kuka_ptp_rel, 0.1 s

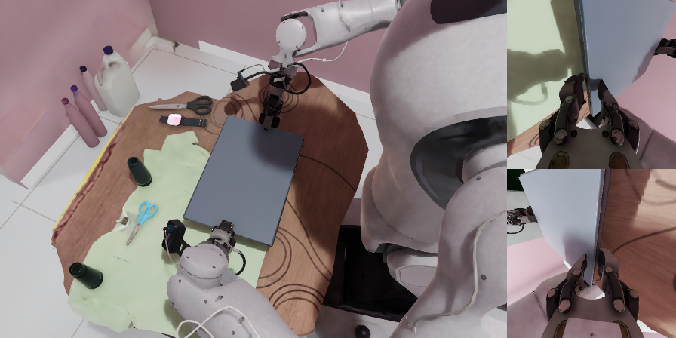R joints -91 -41 76 -99 -2 5 61, 310 -211 103, 14 66 -74, 0 -74 -67, 19. L joints 58 -52 -40 -82 0 1 -57, 354 107 93, -1 -67 -74, -16 -73 66, 21. Camera 235 397 905, 9 -50 -86, -98 -18 0

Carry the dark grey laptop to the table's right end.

R: PTP_REL {A1 -2.09, A2 1.85, A3 1.82, A4 0.42, A5 1.54, A6 -2.21, A7 -0.04}
R: GRIP(6.3)
L: PTP_REL {A1 0.08, A2 -1.16, A3 0.74, A4 -1.06, A5 1.02, A6 1.48, A7 0.84}
L: GRIP(7.2)
